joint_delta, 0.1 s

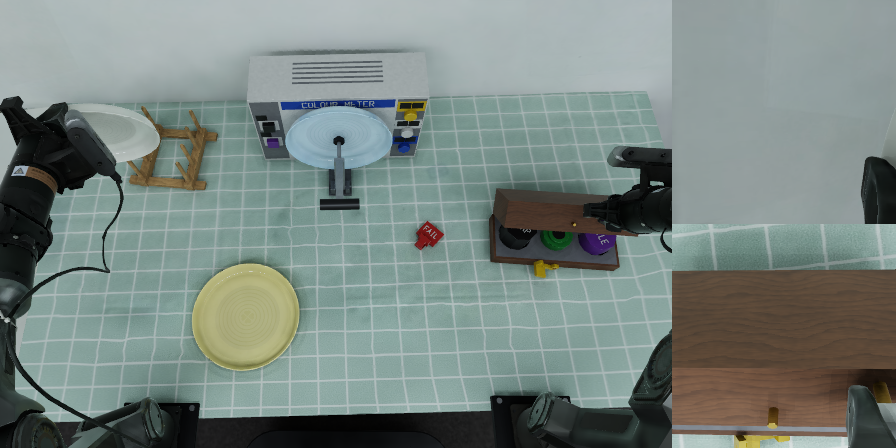R joints -29 88 -57 14 46 -36, 313 -426 130, 35 -2 -94, -9 -100 -1, 16. L joints 20 75 -49 70 -14 15, 408 386 293, 95 10 -28, -27 -13 -96, 3. Camera 3 -5 858, 38 2 -92, 0 -100 -2

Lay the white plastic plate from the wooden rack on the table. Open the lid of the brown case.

R529557419473521553484 L499482519409570523497
